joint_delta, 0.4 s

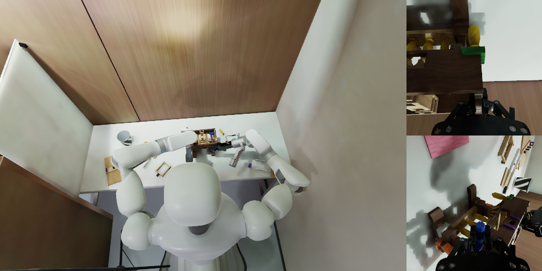R joints 66 52 -77 -77 -36 -58 11, 485 -115 115, 12 82 -56, -1 57 82, 13. L joints -106 13 119 -81 18 -15 -58, 561 38 140, 51 1 -86, 1 100 2, 9. Camera -136 -29 1298, 52 -2 -85, -7 -100 -3

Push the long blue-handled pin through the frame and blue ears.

R500502499497500504500516 L500500500500500500500491
